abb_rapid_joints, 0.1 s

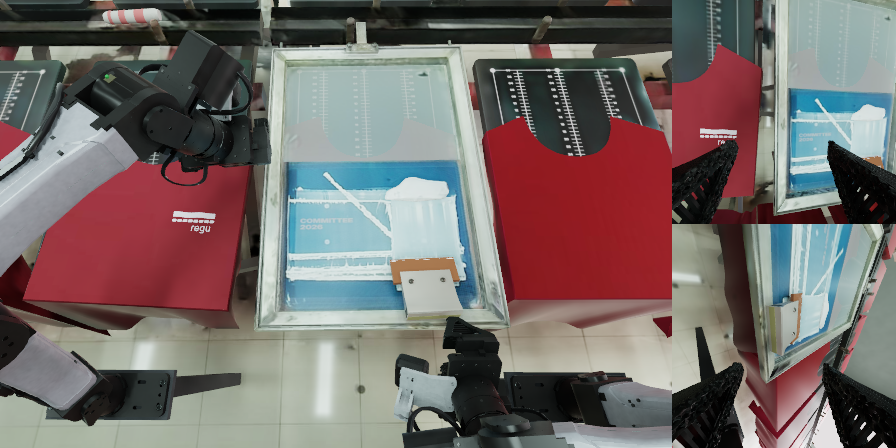R joints 99 85 58 -70 41 10, 77 -169 129, 67 0 -74, 74 1 67, 85. L joints -35 108 104 -64 -5 -37, 374 164 194, 37 -14 -92, 2 -99 16, 93. Camera 49 2 714, 36 1 -93, 1 -100 -1
T_ROB_R: MoveAbsJ [98.6,84.7,58.4,-70.3,41.4,9.8], vmax, fine, tool0;
T_ROB_R: g_MoveTo 84.8;
T_ROB_L: MoveAbsJ [-34.7,107.5,104.0,-63.6,-5.3,-36.6], vmax, fine, tool0;
T_ROB_L: g_MoveTo 93.3;

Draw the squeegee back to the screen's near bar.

Stop;
